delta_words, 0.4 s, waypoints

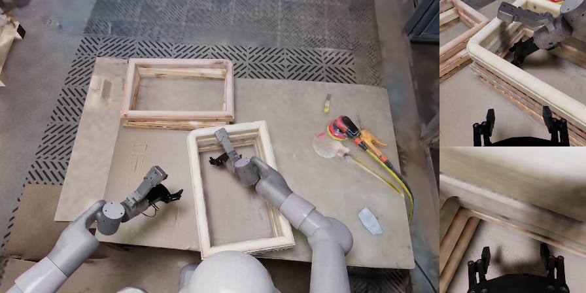R 7 1251 528, -36 74 57, 84 0 54, 71. L -159 1063 336, 55 60 58, 73 0 -69, 70. Camera 1314, 0 91 41, 100 0 0

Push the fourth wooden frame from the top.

R down 7 near 3 tipaway 0 L right 0 open 1
